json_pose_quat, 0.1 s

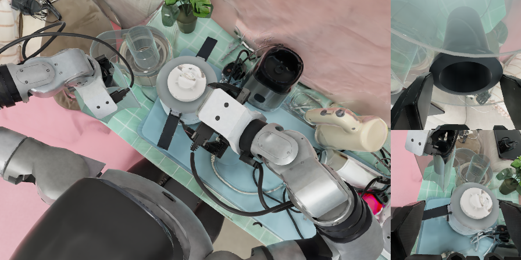R 204 40 318, 5 82 -57, 99 5 15, 74. L 158 292 174, 14 28 -95, -89 45 0, 62. Camera 100 -26 765, 15 11 -98, 59 -81 0
{"right": {"position": [0.204, 0.040, 0.318], "rotation": [0.285, -0.586, -0.665, -0.364], "gripper": 0.074}, "left": {"position": [0.158, 0.292, 0.174], "rotation": [0.132, -0.516, 0.842, 0.083], "gripper": 0.062}}

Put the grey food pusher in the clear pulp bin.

{"right": {"rotation": [0.284, -0.586, -0.666, -0.364]}, "left": {"position": [0.156, 0.291, 0.168], "rotation": [0.129, -0.517, 0.842, 0.083], "gripper": 0.045}}
